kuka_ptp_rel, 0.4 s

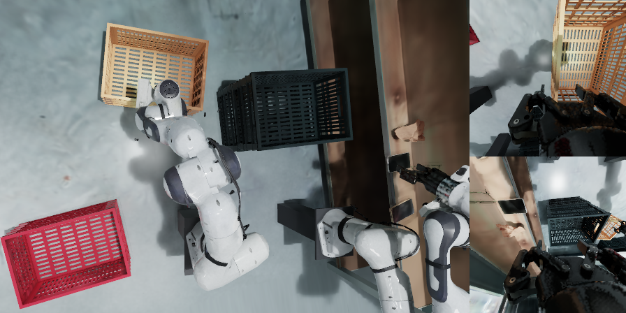R joints -5 -70 -6 -160 -1 110 -12, 286 -344 910, 35 3 -94, -4 100 2, 88. L joints 23 56 -5 -107 12 162 102, 560 469 355, 0 -1 -100, 100 -8 0, 79. Camera 366 614 1901, -3 -30 -95, -1 -95 30

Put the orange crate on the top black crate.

L: PTP_REL {A1 0.87, A2 3.27, A3 0.21, A4 3.73, A5 0.47, A6 -0.48, A7 1.42}
L: GRIP(79.2)
